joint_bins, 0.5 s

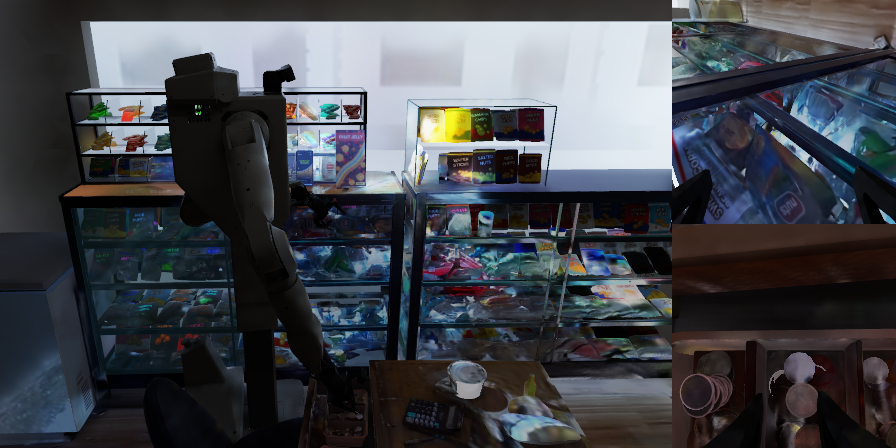R joints -14 -65 85 75 -98 16 -9, 296 -511 -454, 53 -2 -85, -19 -98 -9, 34. L joints -39 -3 6 -136 -89 -7 48, 352 248 -100, 75 1 -66, -66 1 -75, 89. Camera 62 -1807 640, 13 93 -34, 99 -14 0

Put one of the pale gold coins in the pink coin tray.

123 88 126 194 135 119 104 95 128 128 128 128 128 128 128 252
